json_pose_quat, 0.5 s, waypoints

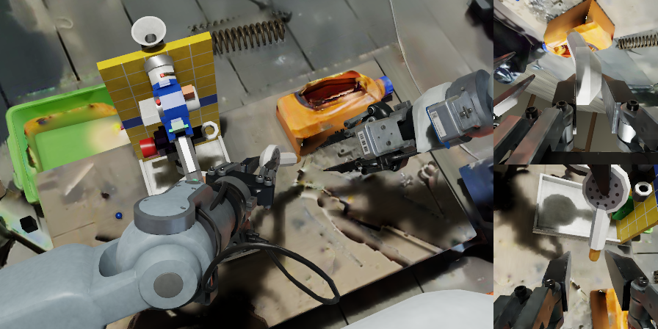R 354 -201 225, 29 62 -73, 94 -2 35, 32. L 379 -119 230, 44 -59 -68, 62 75 -25, 20. Camera 100 30 984, 35 -15 -92, -39 -92 0
{"right": {"position": [0.354, -0.201, 0.225], "rotation": [0.109, -0.621, -0.692, -0.351], "gripper": 0.032}, "left": {"position": [0.379, -0.119, 0.230], "rotation": [0.323, 0.263, 0.877, -0.240], "gripper": 0.020}}

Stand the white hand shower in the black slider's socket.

{"right": {"position": [0.354, -0.201, 0.224]}, "left": {"position": [0.405, -0.095, 0.258], "rotation": [0.334, 0.497, 0.795, -0.096], "gripper": 0.000}}
